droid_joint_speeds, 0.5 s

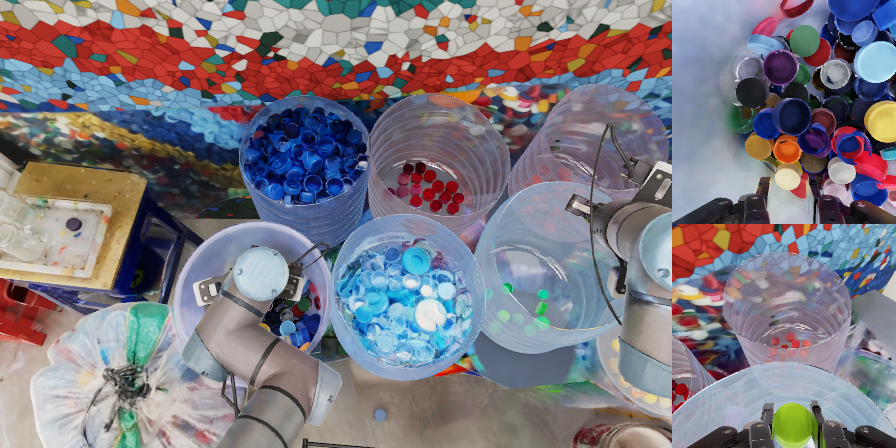R joints 76 -107 118 -132 -106 -156, 481 -440 354, 43 -37 -82, -66 -75 0, 31. L joints 48 -72 107 -127 -71 -106, 570 169 123, 26 22 -94, -89 44 -15, 32. Camera 299 41 1005, 37 -9 -92, -23 -97 0

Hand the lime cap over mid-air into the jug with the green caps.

[0.00, 0.00, 0.00, -0.01, 0.00, 0.00, 0.43, 0.00, 0.06, 0.02, -0.09, 0.00, 0.00, 0.63]
